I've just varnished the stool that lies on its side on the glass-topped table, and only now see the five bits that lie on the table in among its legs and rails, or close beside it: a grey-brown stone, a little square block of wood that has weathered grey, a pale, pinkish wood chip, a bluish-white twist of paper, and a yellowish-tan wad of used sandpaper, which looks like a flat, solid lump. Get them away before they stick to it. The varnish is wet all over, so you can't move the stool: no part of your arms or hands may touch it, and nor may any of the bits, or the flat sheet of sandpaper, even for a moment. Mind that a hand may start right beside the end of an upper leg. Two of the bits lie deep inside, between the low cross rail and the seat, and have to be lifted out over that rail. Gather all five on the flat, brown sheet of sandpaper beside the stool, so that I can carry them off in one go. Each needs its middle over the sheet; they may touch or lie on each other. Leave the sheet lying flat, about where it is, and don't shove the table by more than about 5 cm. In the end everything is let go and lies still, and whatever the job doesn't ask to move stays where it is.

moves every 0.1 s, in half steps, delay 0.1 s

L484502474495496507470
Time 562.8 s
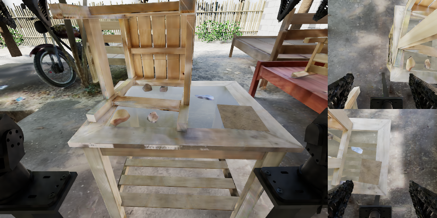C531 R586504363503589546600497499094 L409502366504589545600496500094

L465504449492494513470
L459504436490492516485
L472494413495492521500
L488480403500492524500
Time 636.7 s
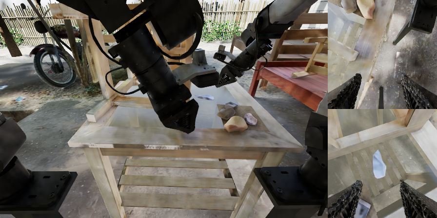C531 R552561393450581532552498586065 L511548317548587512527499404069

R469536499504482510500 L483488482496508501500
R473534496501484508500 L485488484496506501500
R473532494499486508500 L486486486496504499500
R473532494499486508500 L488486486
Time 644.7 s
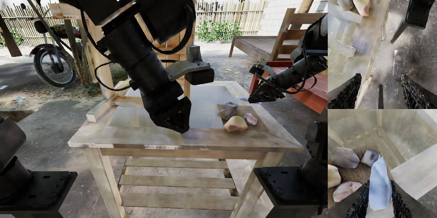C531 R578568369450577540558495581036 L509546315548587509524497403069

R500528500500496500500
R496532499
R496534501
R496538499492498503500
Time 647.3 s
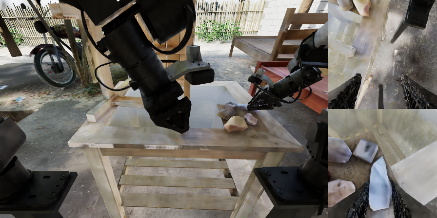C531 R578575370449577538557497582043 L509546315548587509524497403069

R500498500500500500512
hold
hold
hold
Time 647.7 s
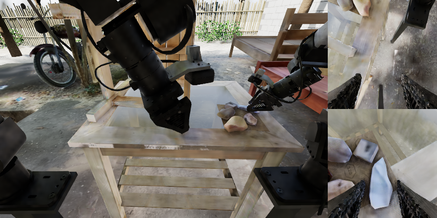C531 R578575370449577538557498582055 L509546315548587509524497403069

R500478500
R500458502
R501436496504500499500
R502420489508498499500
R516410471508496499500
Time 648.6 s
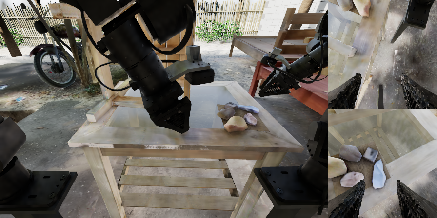C531 R584558367449577539555494583055 L509546315548587509524497403069

R516482471
R517480481502502500500
R518478487
R518480487
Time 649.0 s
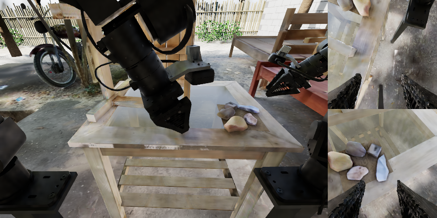C531 R586556364448577538555496583055 L509546315548587509524497403069

R518480489502504498500
R516482489
R513486490
R509490491
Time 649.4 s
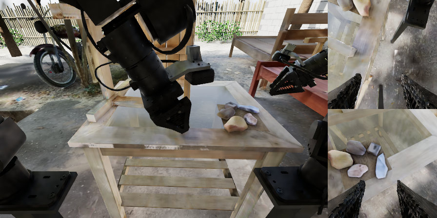C531 R588555363449576539555495583055 L509546315548587509524497403069

R507492493
R507492495
R507492495
R507492495
R507492495
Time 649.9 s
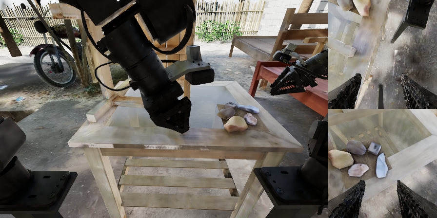C531 R588555363449576539556495583055 L509546315548587509524497403069

R505492495
R504494497
hold
hold
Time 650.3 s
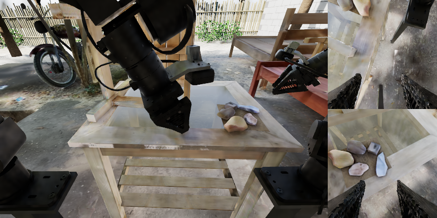C531 R588554362449576540556495582055 L509546315548587509524497403069

hold
hold
hold
hold
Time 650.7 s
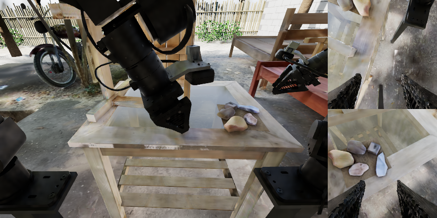C531 R588554362449576540556495582055 L509546315548587509524497403069

hold
hold
hold
hold
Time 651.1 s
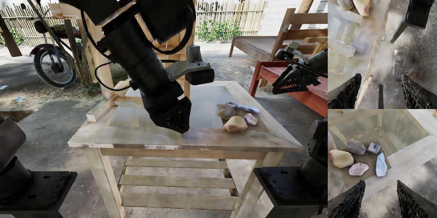C531 R588554362449576540556494582055 L509546315548587509524497403069

hold
hold
hold
hold
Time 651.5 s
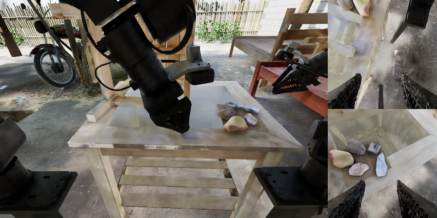C531 R588554362449576540556494582055 L509546315548587509524497403069

done
